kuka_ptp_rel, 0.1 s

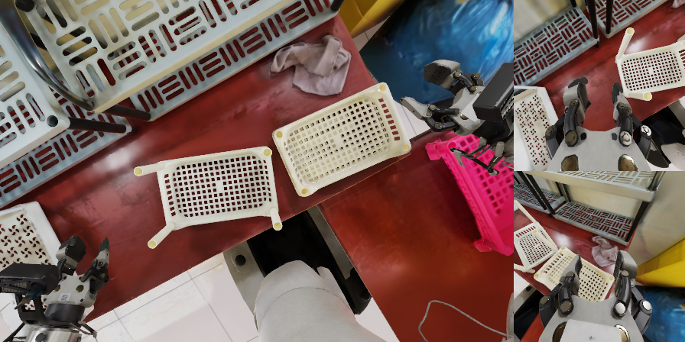R joints -122 -59 137 -125 -30 -39 40, 348 -376 269, 83 42 -36, 46 -89 0, 61. L joints 103 -69 -116 -132 43 -32 -71, 363 302 227, 66 -36 -66, -51 -86 -4, 40. Camera 384 -79 733, -9 4 -100, -46 -89 0

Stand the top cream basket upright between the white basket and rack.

R: PTP_REL {A1 -0.53, A2 2.01, A3 1.46, A4 0.66, A5 2.39, A6 -0.41, A7 0.98}
R: GRIP(59.8)
L: PTP_REL {A1 0.09, A2 2.49, A3 0.91, A4 0.08, A5 -0.72, A6 1.13, A7 0.89}
L: GRIP(40.3)
